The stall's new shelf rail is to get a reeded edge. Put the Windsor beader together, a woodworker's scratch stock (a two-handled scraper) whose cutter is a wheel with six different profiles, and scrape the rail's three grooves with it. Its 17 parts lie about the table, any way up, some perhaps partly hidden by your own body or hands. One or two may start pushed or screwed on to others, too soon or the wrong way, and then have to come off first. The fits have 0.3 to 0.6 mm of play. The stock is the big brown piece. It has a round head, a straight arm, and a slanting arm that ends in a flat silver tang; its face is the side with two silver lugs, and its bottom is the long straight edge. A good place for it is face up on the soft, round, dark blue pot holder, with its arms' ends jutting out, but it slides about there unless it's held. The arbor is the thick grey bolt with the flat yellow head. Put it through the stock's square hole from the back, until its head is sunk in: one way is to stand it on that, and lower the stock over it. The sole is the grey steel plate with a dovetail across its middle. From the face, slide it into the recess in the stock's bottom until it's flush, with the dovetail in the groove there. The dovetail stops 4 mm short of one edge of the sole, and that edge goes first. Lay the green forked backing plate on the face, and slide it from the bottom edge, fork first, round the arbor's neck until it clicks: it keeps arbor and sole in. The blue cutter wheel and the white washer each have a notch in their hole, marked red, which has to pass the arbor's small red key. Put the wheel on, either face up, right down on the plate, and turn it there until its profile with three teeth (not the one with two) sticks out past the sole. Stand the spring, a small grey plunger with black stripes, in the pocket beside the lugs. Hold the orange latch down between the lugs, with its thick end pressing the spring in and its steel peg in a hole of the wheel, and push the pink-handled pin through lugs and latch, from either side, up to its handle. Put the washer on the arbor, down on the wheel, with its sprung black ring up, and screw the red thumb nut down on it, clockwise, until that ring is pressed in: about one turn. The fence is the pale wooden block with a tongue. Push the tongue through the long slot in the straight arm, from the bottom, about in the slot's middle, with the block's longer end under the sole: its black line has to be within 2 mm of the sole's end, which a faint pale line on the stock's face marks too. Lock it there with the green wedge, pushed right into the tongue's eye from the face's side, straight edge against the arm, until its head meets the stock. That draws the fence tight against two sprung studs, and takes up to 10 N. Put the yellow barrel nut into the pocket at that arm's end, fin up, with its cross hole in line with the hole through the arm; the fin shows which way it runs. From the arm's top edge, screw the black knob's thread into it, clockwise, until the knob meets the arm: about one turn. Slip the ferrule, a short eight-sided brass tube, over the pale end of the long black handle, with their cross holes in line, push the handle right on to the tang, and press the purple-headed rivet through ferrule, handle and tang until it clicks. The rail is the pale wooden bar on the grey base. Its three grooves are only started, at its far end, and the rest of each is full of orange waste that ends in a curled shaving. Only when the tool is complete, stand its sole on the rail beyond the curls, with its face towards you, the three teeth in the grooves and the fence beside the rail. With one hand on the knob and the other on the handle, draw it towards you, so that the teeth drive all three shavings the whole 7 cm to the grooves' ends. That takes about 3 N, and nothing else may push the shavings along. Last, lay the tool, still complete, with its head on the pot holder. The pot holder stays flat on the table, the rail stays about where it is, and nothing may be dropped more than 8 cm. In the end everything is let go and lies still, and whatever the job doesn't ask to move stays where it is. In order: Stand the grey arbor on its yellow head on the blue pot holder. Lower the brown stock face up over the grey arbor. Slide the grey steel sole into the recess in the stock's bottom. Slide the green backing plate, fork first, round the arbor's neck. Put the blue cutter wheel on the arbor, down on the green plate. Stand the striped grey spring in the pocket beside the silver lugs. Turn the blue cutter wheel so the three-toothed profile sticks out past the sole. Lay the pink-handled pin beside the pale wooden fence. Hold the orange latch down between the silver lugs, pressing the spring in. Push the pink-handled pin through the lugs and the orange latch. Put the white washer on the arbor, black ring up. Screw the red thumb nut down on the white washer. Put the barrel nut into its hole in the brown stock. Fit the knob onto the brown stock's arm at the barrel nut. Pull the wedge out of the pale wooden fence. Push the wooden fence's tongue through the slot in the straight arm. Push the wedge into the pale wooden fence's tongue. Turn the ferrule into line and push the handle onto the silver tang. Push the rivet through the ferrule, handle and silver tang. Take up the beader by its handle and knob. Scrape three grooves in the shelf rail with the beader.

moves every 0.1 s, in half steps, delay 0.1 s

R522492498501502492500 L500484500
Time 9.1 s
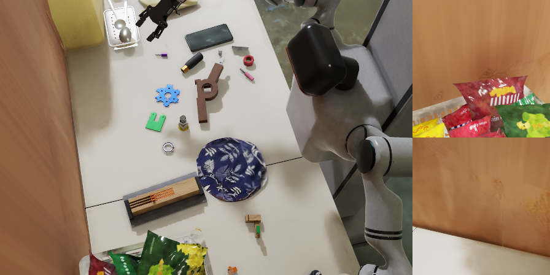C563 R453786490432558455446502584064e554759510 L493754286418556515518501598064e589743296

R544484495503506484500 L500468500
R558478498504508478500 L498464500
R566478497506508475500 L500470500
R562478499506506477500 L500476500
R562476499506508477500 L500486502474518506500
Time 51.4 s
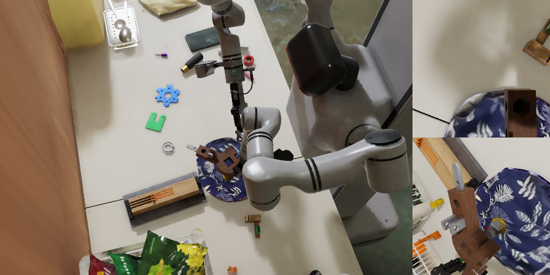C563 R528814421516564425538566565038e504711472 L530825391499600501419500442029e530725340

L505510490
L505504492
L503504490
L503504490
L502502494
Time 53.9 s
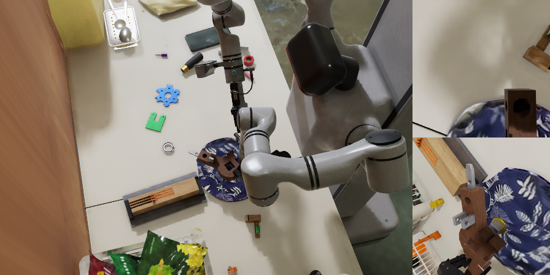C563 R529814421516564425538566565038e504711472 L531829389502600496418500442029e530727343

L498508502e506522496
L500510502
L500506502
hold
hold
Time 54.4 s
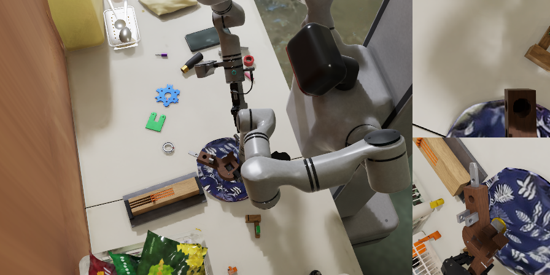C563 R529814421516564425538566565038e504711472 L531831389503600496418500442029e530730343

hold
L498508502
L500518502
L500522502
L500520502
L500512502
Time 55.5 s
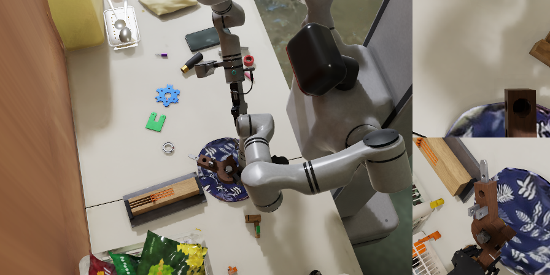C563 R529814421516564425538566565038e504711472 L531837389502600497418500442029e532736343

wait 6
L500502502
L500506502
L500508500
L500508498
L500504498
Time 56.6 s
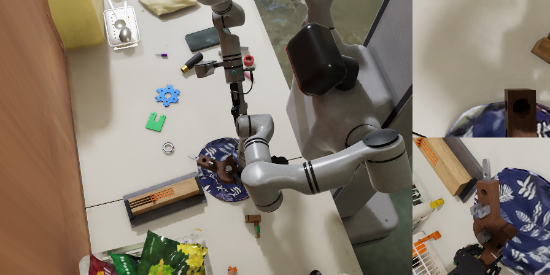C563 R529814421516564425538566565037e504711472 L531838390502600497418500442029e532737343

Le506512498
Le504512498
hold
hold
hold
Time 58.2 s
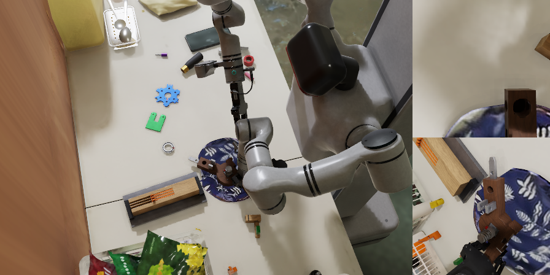C563 R529814421516564425538566565037e504711472 L531842389502600497418500442029e534741343

L500500500500500498514
L500500500500500498507
L502500502500500500505
hold
hold
hold
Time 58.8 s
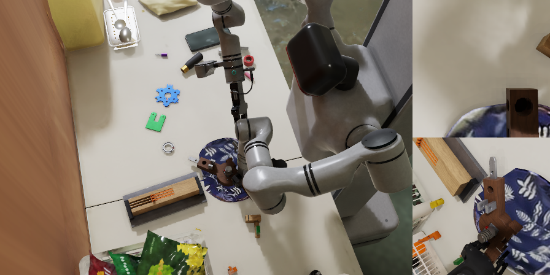C563 R529814421516564425538566565037e504710471 L531842390503600497418500442035e534741343

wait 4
R500504522508498499500 L498478500
R499506544516496501500 L498456500
R496506560524496502486 L492450501502496502500
R497506568528494502486 L488456499506492504500
R496504558524494502491 L488466499506492504500
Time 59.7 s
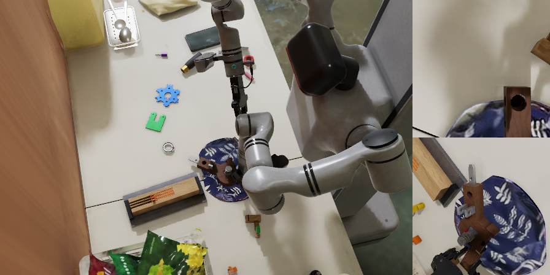C563 R529816433518576437535555576026e505705469 L530834390502600499420501441035e534738339

R496504558522494502500 L484480495512488503500
R499506566526494500500 L478488496520482503500
R496506560524494500500 L475492492518482503500
R498504556522492500500e507474489 L477492492516482503500
R501508566526492500500e507476485 L478490496520480503500
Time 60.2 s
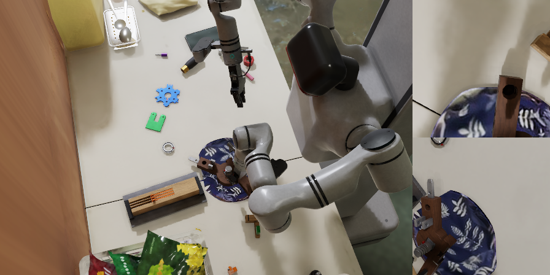C563 R529818448522587456531537588024e506698464 L526830389500599513428509431035e537736328

R497506562524494500500 L477492494518482503500
R498506560524494500500 L477492492518484503500
R501506566526492500500 L478488496522482500500
R502506560524492498500 L481490493518482501500
R502506560524492498500 L481492493518482499500
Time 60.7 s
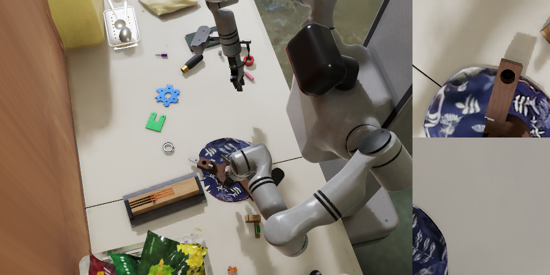C563 R529820465524595478526516595024e508695458 L521828388495595529439520423035e545738316

R501508568528492498500 L478490496522482498500
R499506562524492498500 L477492492518482499500
R498506560524490498500 L481492491518482497500
R499506568528492498500 L478490496522482496500
R500506560524492496500e500518478 L479492493520484497500
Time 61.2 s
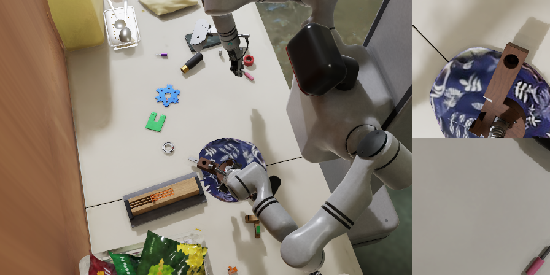C563 R529821482526596502520493598024e508699450 L515825387492589545451536421035e553740309

R501506562524492496500e501522480 L481492493520484495500
R501508568526492496500 L480490495522482494500
R503506562524492496500 L481492493518484495500e531524492
R502506554520492497500 L488494495512490497500
R502506550518494497500 L494496500510494497500
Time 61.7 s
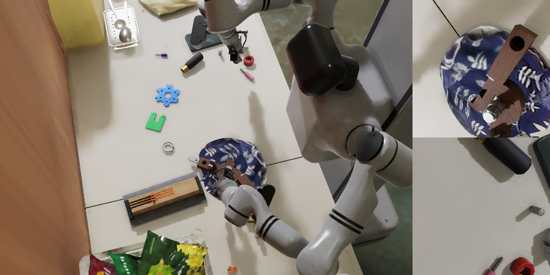C563 R529823497528593523513472595024e509705444 L511823386488581557461549422035e560744306

R501504544518496497500 L494496500508494497500
R502504534514496497500 L496498500506494498500
R502504526510496497500 L496498500
R502502524508498497500 L496498500
R501502520508498497500
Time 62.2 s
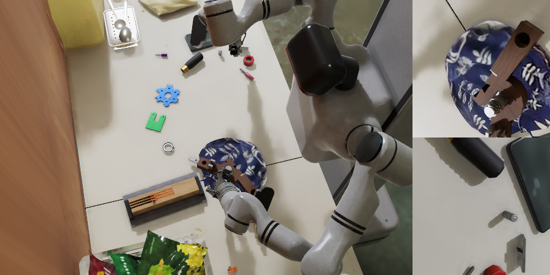C563 R530823506529589534510461592024e509712440 L510823386488579560465553423035e562745306

R501502516506498500500
R501502514506498500500
R501502516506498500500
R501502516506498498500
R501502510
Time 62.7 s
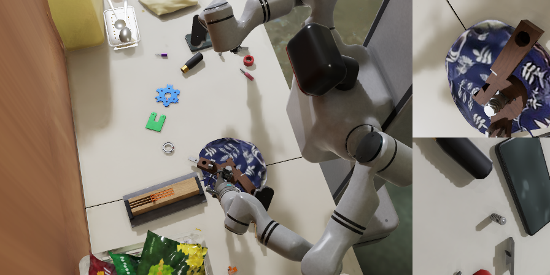C563 R530823510529587540509456589024e510715439 L510823386488579560465553423035e562746306

hold
hold
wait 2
R493522511
R485542521
R486548529500502498500
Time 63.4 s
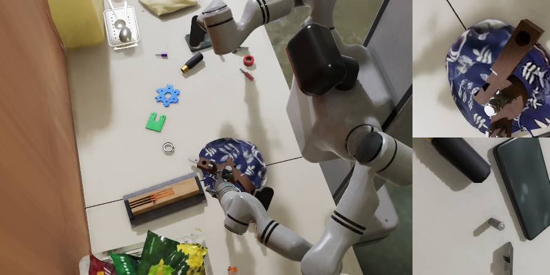C563 R528828512529587540508456589024e509719441 L510823386488579560465553423035e562745306

R490546527
R492538523
R497522512
R501518510
R501520510
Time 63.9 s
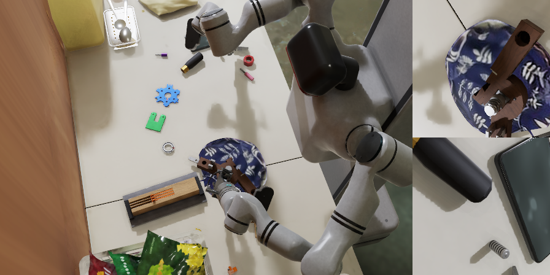C563 R525836516530587540509456589024e508728446 L510823386488579560465553423035e562745306

R501518512
R501514510
R503512508
R505512508
R505512508
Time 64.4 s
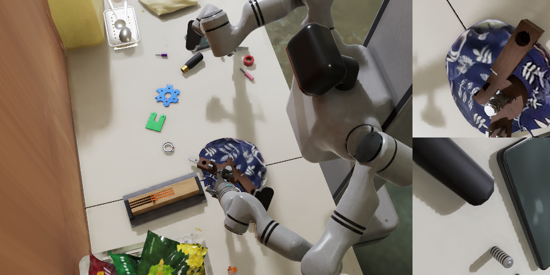C563 R526840519531587540509456589024e508732448 L510823386488579560465553423035e562745306

R502510504
R502508502
R502508504
R502506502
hold
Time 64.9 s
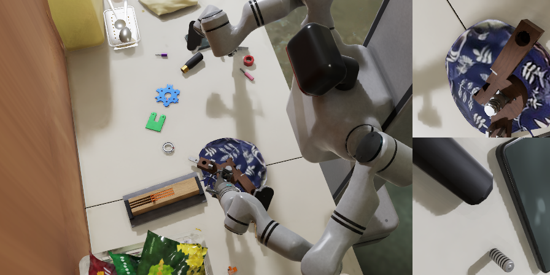C563 R527842520531586540509456589024e509733450 L510823386488579560465553423035e562745306

hold
hold
R498500500502500500476
R498500500502500498476
R500500500500500498488
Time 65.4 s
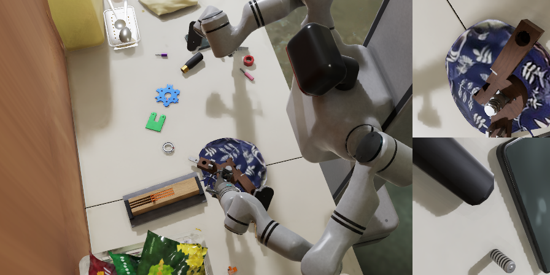C563 R527842520531586540509455589004e509734449 L510823386488579560465553423035e562745306

hold
hold
hold
hold
hold
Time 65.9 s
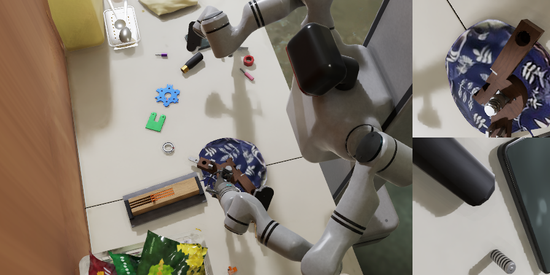C563 R527842519531586540509455589004e509733449 L510823386488579560465553423035e562745306

hold
hold
R500480500
R500462500
R494446500
R494442498
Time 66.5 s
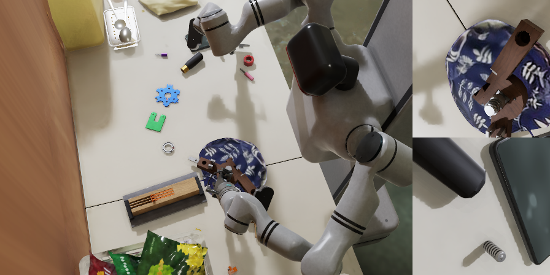C563 R528836520532586540508455589004e508729448 L510823386488579560465553423035e562745306

R494444498
R494446498
R494468500487462483497
R496490500471424466497
R498500498467414460497
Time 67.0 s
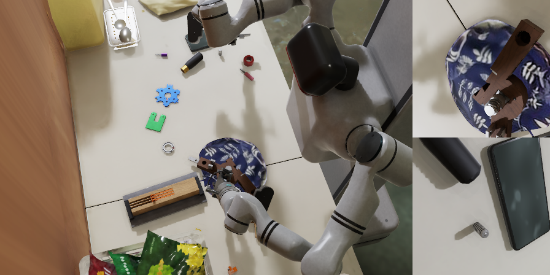C563 R527826519532586540476466591004e507719448 L510823386488579560465553423035e562745306

R496496502469416462497
R496498500467414460497
R496498500467412460497
R496498500469414462497
R498498502469416462497
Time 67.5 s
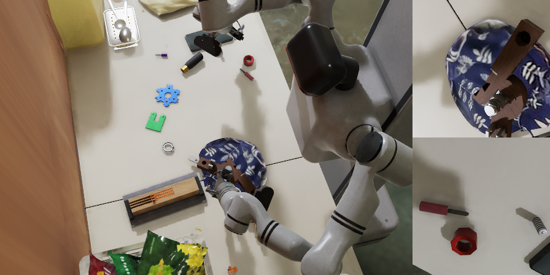C563 R527826519532586540411512544004e505713454 L510823386488579560465553423035e562745306

R498500502469414460497
R498500502469414460497
R496500500467412460497
R496498502467414460497
R498498502467414460497e501494508
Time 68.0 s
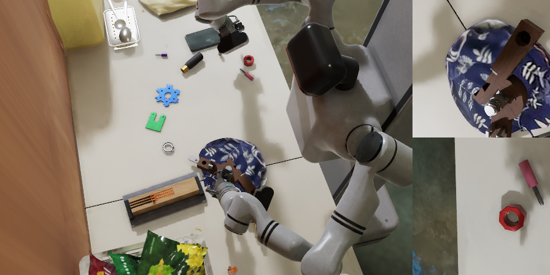C563 R528826519532586540422548459004e504709460 L510823386488579560465553423035e562745306

R498500500467414460497e500498504
R498500498469416462497
R498500498469414460496
R498498502469412460497
R500500500469414460496
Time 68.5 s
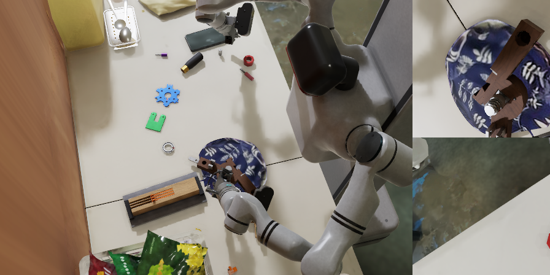C563 R528826519532586541502542409005e504708462 L510823386488579560465553423035e562745306

R500500500469416460497
R500500500469414460497
R500500498467414460497
R500500498467414460496
R498500476476448478497
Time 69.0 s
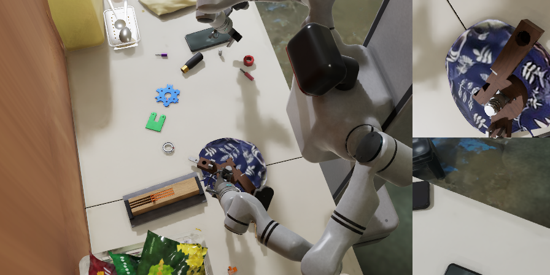C563 R527826520531586540579500439005e505707462 L510823386488579560465553423035e562745306

R498500452485480493497
R495500434484484497496e506482469
R493500428482482497496
R495500432486486497496
R495500430484482497496
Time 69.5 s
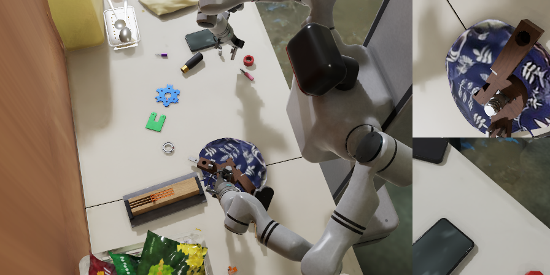C563 R527826505530590533588488454005e506703457 L510823386488579560465553423035e562745306

R497498428482480497496
R495498430484482497496
R491498430484482499496e510484467
R495498426482480497496e511486465
R499498430484484499496
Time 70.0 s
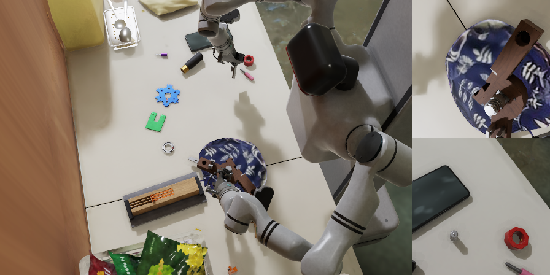C563 R526826487527593523594479473005e508698452 L510823386488579560465553423035e562745306

R499498430484482499496
R497498428484480499496
R493498430484480501496
R495498430484480501496
R495498428484480501496e512490475
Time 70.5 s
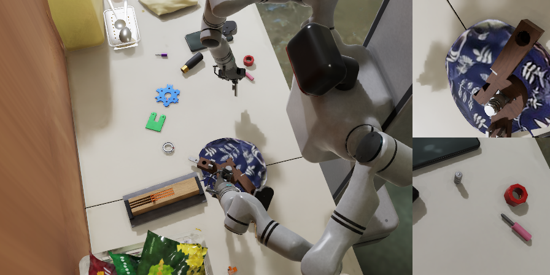C563 R526826469525596514597476492005e510695448 L510823386488579560465553423035e562745306

R495498430484482501496e512492475
R499500430484484501496
R499500428484480501496
R497498430484480503496
R497498430484480503496
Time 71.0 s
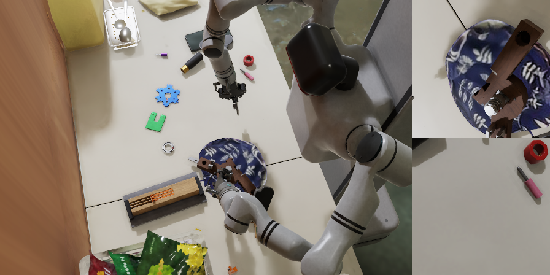C563 R525826450522597504597478512005e512693444 L510823386488579560465553423035e562745306

R497498430484480503496
R495500430484480503496
R495500430484478505496
R497498428484478505496
R497498430486480505496
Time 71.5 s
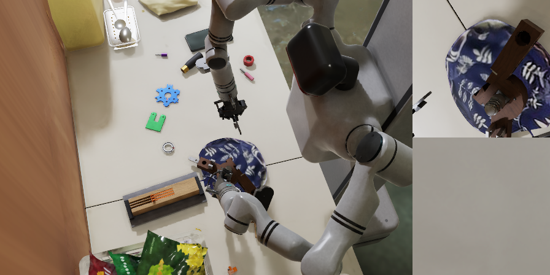C563 R525825432520598493593483532005e513692442 L510823386488579560465553423035e562745306

R495500432486480505496
R497500428484478507496
R497500430484480507496
R497500434486482505496
R496500440488482505496e510506477
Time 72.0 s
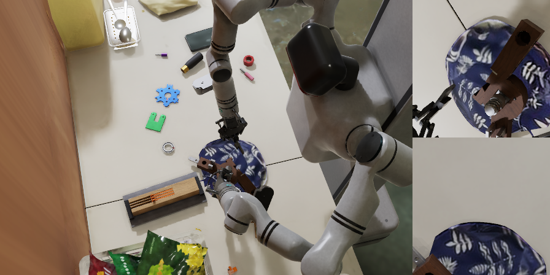C563 R523825414517597484587493549005e514693439 L510823386488579560465553423035e562745306

R500500448490484505496e510504477
R502500468494494502496
R501510480496494502496
R499518482496494504496
R503520484496496502496
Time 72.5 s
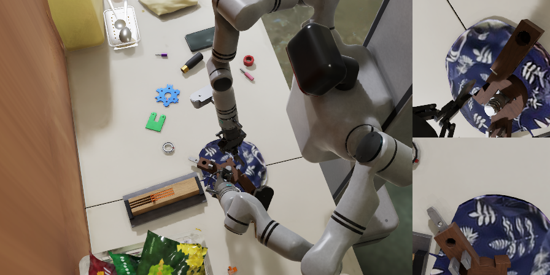C563 R523827406515597479582499557005e515696436 L510823386488579560465553423035e562745306

R503512490
R500512496
R500514498
R502516498
R502514498
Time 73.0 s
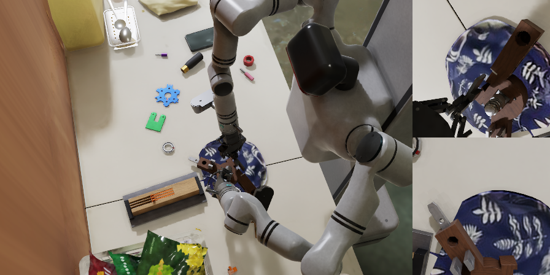C563 R523831405515597479582500557005e514699435 L510823386488579560465553423035e562745306

R502514498
R502510498
R502506498
hold
hold
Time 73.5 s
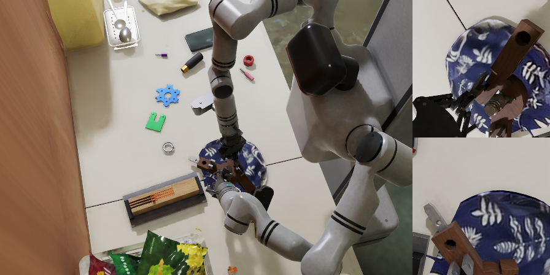C563 R523833405515597479582500557005e514702435 L510823386488579560465553423035e562745306

hold
hold
R500502498
R500506498
R500506500
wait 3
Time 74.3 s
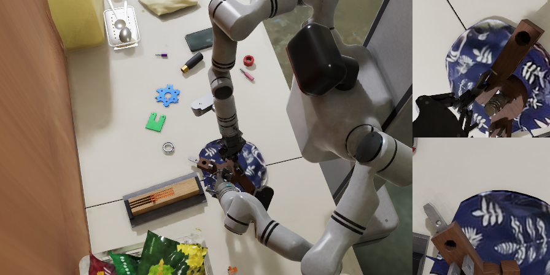C563 R523834405515597479582500557005e513703435 L510823386488579560465553423035e562745306

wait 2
R500504500
R500508500
R500512500
R500512500
R500506500
hold
